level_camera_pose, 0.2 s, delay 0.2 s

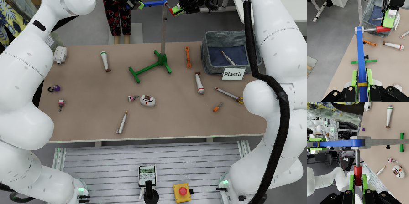R 84 668 746, -86 48 -17, 43 87 25, 14. L -60 630 744, 59 74 33, 49 0 -87, 17. Camera 1093, -1 89 45, 100 1 0
R521667437414548483543587525014 L485658436559574533549500413017

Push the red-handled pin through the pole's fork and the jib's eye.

R520667439414548483543587524000 L485657436558574533549500413000
